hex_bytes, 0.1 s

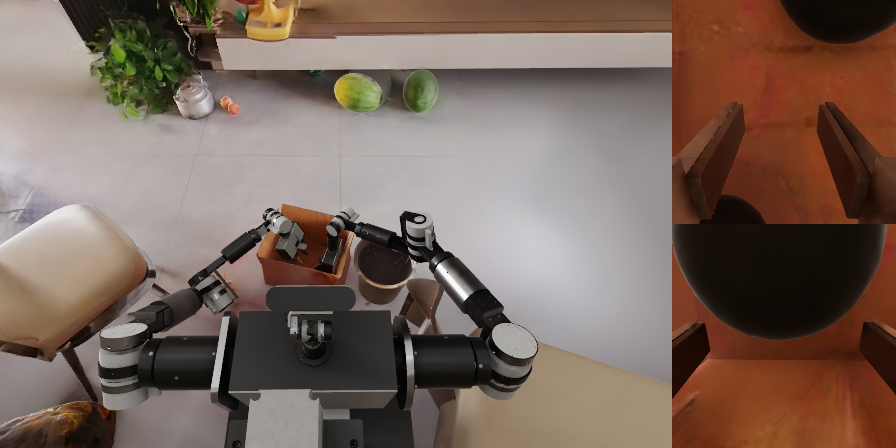R -8 1405 678, -2 99 -11, 28 11 95, 73. L -131 1407 753, 37 92 -11, -31 1 -95, 36. Camera 1491, 1 84 55, 100 -1 0

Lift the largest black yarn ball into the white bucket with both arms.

8038048668008008000058007FC8C0800800800820
